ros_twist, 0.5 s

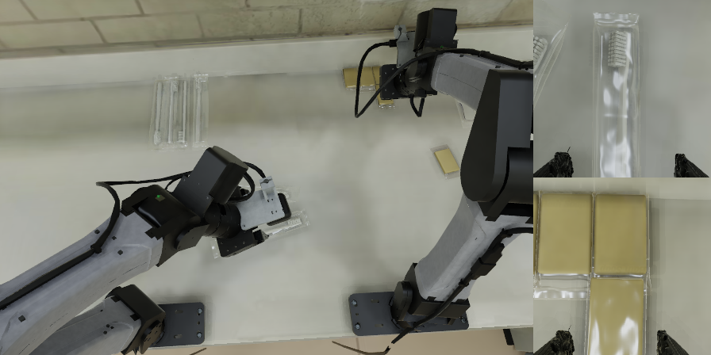R 463 -280 54, 52 0 -85, 1 -100 0, 40. L 158 26 77, 12 -50 -86, -97 -24 1, 47. Camera -12 7 702, 39 0 -92, -5 -100 -2

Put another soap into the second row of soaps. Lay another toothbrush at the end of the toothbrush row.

right_twist: {linear: {x: -0.121, y: -0.067, z: 0.000}, angular: {x: 0.00, y: -0.01, z: 0.13}}
right_gripper: {position: 0.062}
left_twist: {linear: {x: -0.001, y: 0.006, z: -0.028}, angular: {x: 0.09, y: 0.02, z: 0.01}}
left_gripper: {position: 0.049}
